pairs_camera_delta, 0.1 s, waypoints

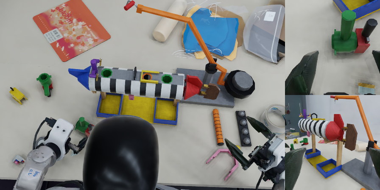R 238 89 759, -68 -71 17, 72 -60 35, 81. L -200 111 915, 36 -36 86, 86 49 -15, 71. Camera 893, 0 -50 -87

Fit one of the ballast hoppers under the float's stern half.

R: position x=+0 y=+1 z=+0 rotation rx=-0.1 ry=+0.6 rz=-0.4 grip=+1 | L: position x=+5 y=+5 z=+0 rotation rx=-0.7 ry=+0.8 rz=+0.2 grip=+1
